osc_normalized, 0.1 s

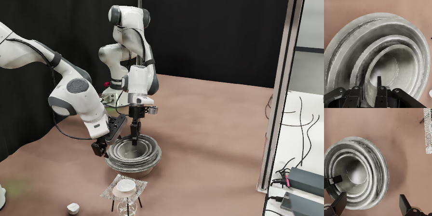R 395 -217 185, 5 42 -91, -11 -90 -42, 88. L 398 -35 108, 12 -42 -90, 25 -87 43, 22. Camera 984 -1109 860, -35 83 -43, 92 39 0

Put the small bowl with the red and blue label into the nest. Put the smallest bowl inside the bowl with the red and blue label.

[0.000, 0.000, 0.000, 0.000, 0.000, 0.000, -1.00, -0.010, 0.026, 0.057, 0.000, 0.000, 0.000, 0.50]
